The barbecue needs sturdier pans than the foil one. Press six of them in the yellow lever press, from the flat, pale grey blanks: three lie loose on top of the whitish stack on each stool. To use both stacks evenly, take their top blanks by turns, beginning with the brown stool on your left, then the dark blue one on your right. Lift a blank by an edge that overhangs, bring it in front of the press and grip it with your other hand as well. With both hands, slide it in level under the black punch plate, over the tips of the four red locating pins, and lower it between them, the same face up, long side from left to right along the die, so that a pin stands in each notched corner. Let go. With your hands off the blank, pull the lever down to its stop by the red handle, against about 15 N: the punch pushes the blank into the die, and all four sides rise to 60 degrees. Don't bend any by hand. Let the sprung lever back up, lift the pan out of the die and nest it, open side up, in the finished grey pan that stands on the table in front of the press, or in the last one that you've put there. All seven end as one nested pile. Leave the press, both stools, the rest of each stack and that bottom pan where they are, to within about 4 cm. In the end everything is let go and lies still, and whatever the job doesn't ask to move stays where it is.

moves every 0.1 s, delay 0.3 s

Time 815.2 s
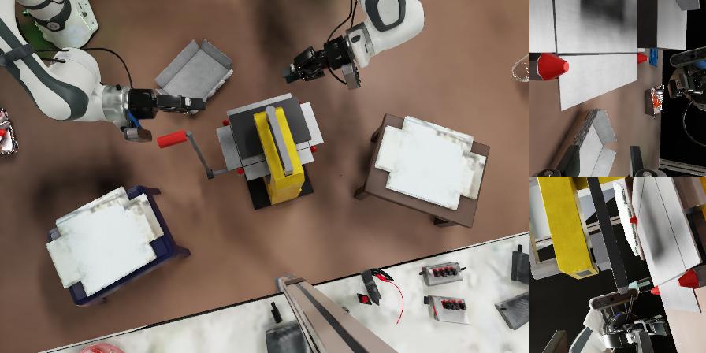C578 R460702341600507502493595529051e347611406 L515718368411539476463408489034e584608466

R489451452509503505500 L528506456527517479500
R498467449506503503500 L525509455526515482500
R502481447504503503500 L523510455525514483500
R503503450504502502500 L517508462520510487500
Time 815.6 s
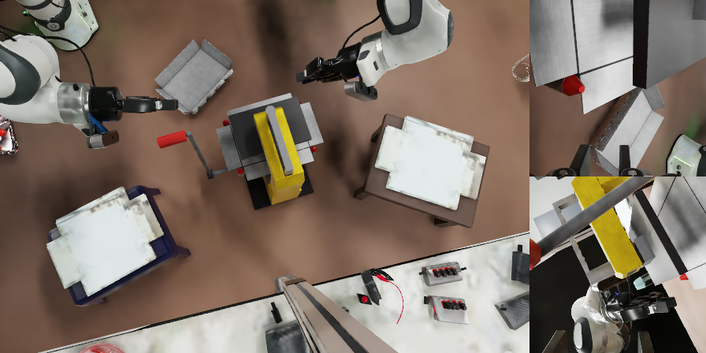C578 R450681331599513504486589544051e341606417 L525713363423564505436425481024e585610462

R503518453504502502500 L512506468515507491500
R500525461504502501500 L507503477509504495500
R498525468504502501500 L504499485505502497500
R495519477503502501500 L503496490
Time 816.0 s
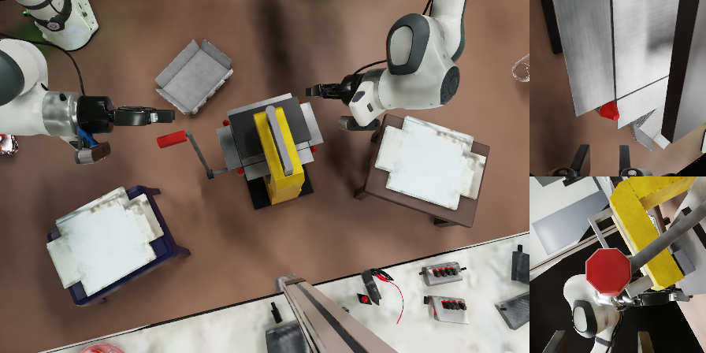C578 R453671320599515504485588545051e342607414 L531716354438572531422442477024e585622444

R493513484502502501500 L502494494
R492509489502503501500 L502493496
R491508492502503501500 L502494497
R490509493502503501500 L502496497
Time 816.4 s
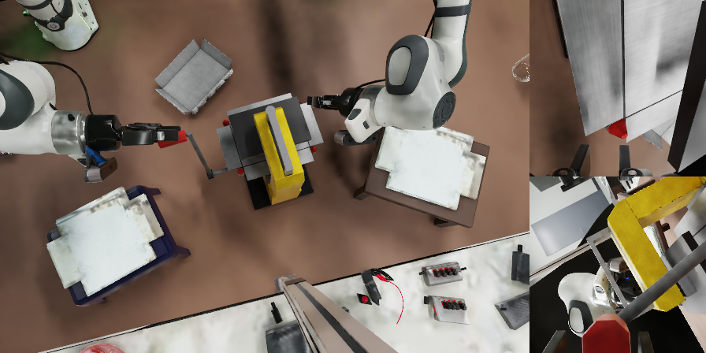C578 R455675313599514505485587546051e343610405 L532718350441572537419446476024e585629437

R490509493502503501500 L502498498
R491508494502502501500
R493507497
R496505500
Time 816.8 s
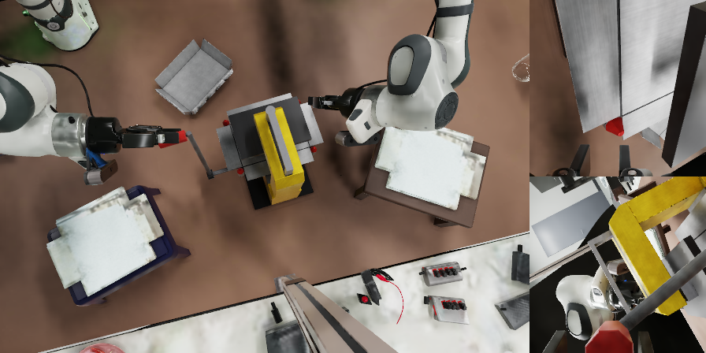C578 R455676311599515504485587546051e344610404 L532716350441572537419447476024e585629437

R498503502
R500501504
R500499503
R500499503
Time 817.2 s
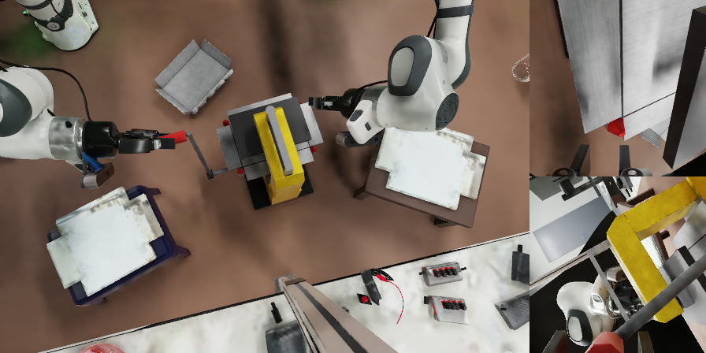C578 R453678309599515503486587548051e343611404 L532716349441572538419447475024e585629437

R500498502
R500498502
R499498501
R499498501
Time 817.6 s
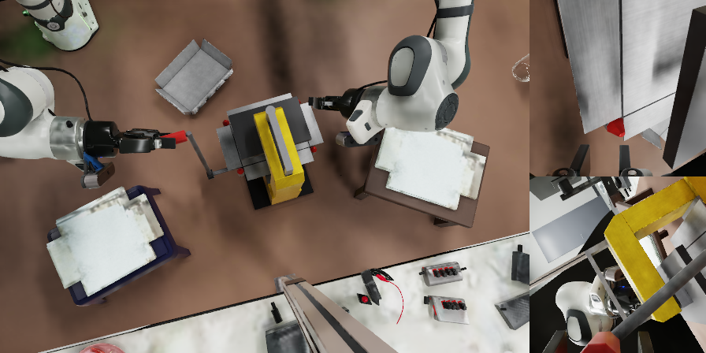C578 R453678310599515503485586548051e343611404 L532716349441572538419447475024e585629437

R499498501
hold
hold
hold
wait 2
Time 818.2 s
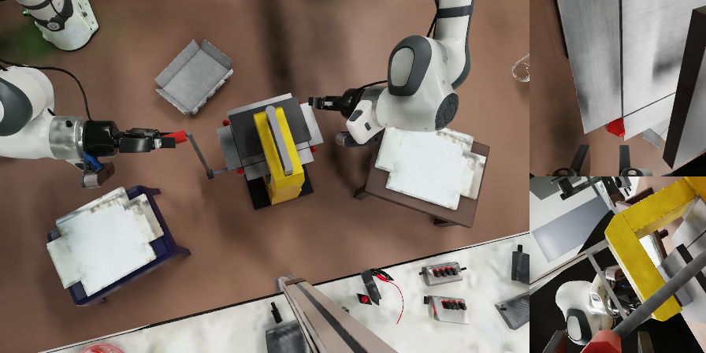C578 R453678310599515503485587548051e343611404 L532716349441572538419447475024e585629437

hold
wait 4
R500501499500500500460
R500501500500500500460
R500501500500500500460
